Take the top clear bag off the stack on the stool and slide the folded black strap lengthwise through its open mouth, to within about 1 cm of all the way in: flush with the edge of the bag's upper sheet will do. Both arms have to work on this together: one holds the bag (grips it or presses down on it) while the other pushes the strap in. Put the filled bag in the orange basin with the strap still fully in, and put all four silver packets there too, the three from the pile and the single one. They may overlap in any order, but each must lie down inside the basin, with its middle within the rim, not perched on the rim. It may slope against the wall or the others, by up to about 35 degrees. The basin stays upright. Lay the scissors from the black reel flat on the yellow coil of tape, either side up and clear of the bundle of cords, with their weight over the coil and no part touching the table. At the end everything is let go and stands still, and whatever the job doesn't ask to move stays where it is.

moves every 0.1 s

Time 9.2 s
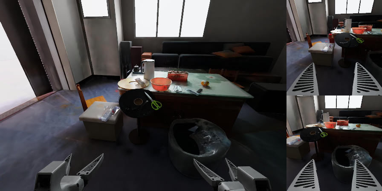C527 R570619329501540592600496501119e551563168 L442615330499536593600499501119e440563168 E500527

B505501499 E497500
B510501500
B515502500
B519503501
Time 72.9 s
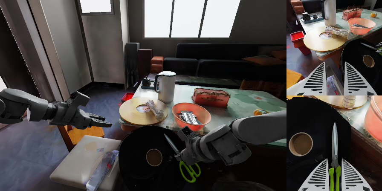C528 R549642350494586550586479546037e628533281 L454603366551566555573500432056e377551246 E500527

R498498507
R499500505
R499502503
R499502502e497491506
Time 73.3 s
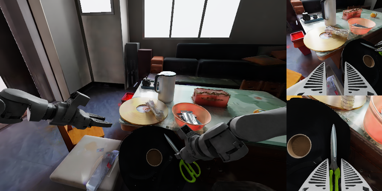C528 R549642351495586550586479546036e627532283 L454603366551566555573500432056e377551246 E500527

R498502501e497489506
R498498505
R498499503
hold
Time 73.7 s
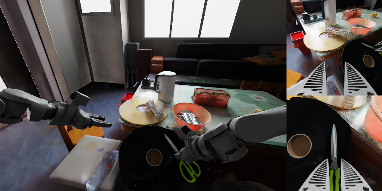C528 R549643351495586550586478546036e626530284 L454603366551566555573500432056e377551246 E500527

hold
R499500501500500500465
R499500501500500500465
R500500502501500500476
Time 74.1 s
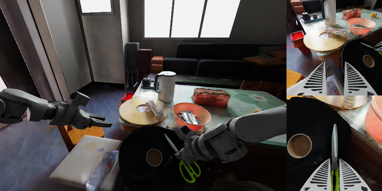C528 R549643352495586550586478546025e626530285 L454603366551566555573500432056e377551246 E500527

R500499502501500501476
R500500501500500500476
hold
hold
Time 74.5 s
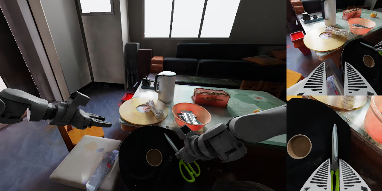C528 R549642352494586551586479546025e626529284 L454603366551566555573500432056e377551246 E500527

hold
hold
R500488496
R499476492
R488462505500497502490
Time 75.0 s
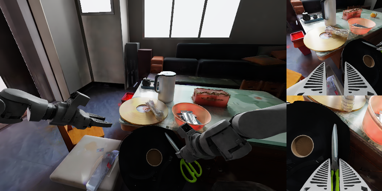C528 R548637350494587550586479547025e626527284 L454603366551566555573500432056e377551246 E500527

R479454519500495503490
R470456541501492504490
R465465552500490504490
R463473556499490503490
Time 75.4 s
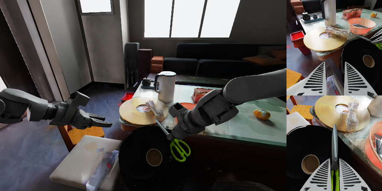C528 R535621366483586548581485556025e620517291 L454603366551566555573500432056e377551246 E500527

R462475556499491503490
R461482553499491503490
R460486552498491503490e465502535
R460491553498492503490e461509536
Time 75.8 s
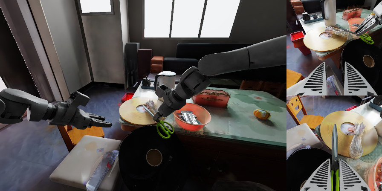C528 R518611389472585544574490566025e606513305 L454603366551566555573500432056e377551246 E500527

R461498551498493503490
R459501550498493502490
R457501550499493502490
R460502545499494502490e445523527
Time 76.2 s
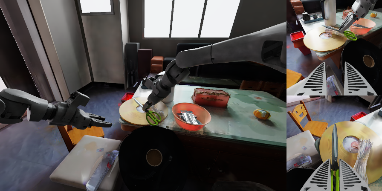C528 R502609410464584540568494573025e587518317 L454603366551566555573500432056e377551246 E500527

R462503540499494502490e443527522
R468512533498495501490
R470516530498496501490
R477527519
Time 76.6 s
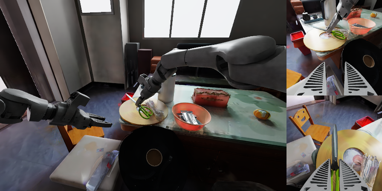C528 R491612424460584537564497577025e567528323 L454603366551566555573500432056e377551246 E500527

R484537509
R490537502
R494532501
R497526500
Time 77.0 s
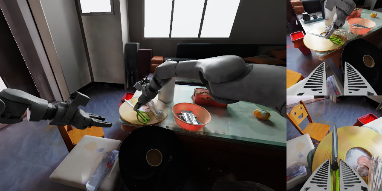C528 R488623427459584537564497577025e558538323 L454603366551566555573500432056e377551246 E500527

R498523498
R500523497
R501523498
R500516498
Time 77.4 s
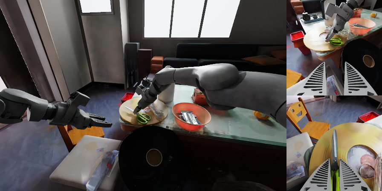C528 R487630427459584537564497577025e557543322 L454603366551566555573500432056e377551246 E500527

R500509497
R500504498
R500503499
R501502499
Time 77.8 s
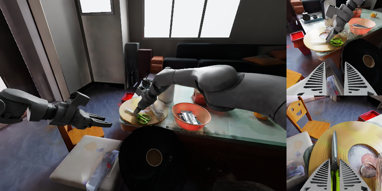C528 R487631426460584536564497577025e557543322 L454603366551566555573500432056e377551246 E500527

R500502499
hold
hold
hold
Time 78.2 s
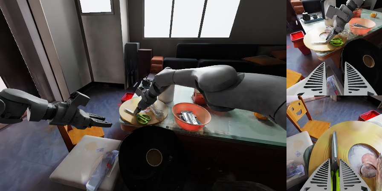C528 R488632426460584536563497577025e557543322 L454603366551566555573500432056e377551246 E500527

hold
R500499500500500500526
R501498499500500500526
R504488497500500500524
R506477497501500501505
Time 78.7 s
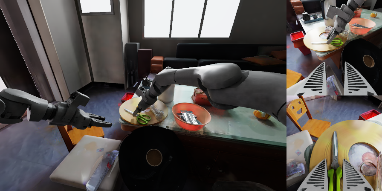C528 R488631424460584536563497578049e561540322 L454603366551566555573500432056e377551246 E500527

R511461493
R515453488
R520449480
R523451473
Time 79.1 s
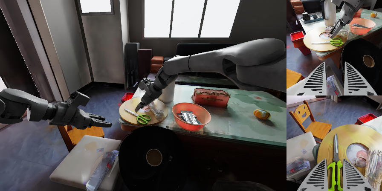C528 R494616417460584536563497578049e575527321 L454603366551566555573500432056e377551246 E500527

R524455468e548473486
R523458468e544480484
R522472475
R514477482
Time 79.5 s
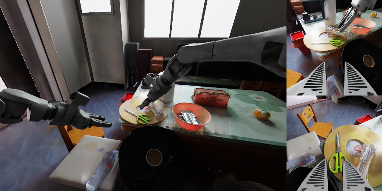C528 R502604406460584536563497578049e590519316 L454603366551566555573500432056e377551246 E500527

R506484491
R501491497
R499495500
R499496500
R499496500
R499496500
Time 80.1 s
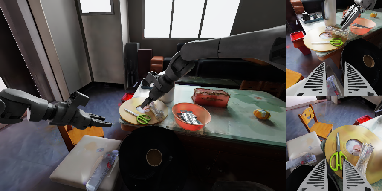C528 R503601404459584536563497578049e593518315 L454603366551566555573500432056e377551246 E500527

R499497499
R499498500
hold
hold
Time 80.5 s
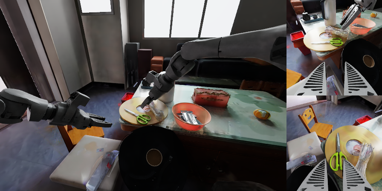C528 R503601404459584536563497577049e593518315 L454603366551566555573500432056e377551246 E500527

hold
hold
hold
hold
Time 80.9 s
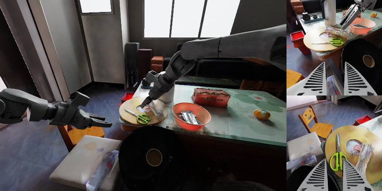C528 R503600404459584536563497577049e593518315 L454603366551566555573500432056e377551246 E500527

hold
hold
hold
hold
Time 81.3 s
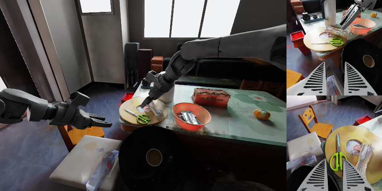C528 R503600404459584537563497577049e593518315 L454603366551566555573500432056e377551246 E500527

hold
hold
hold
hold
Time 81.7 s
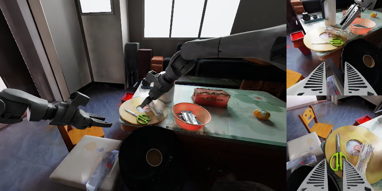C528 R503600404459584536563497577049e593518315 L454603366551566555573500432056e377551246 E500527

done
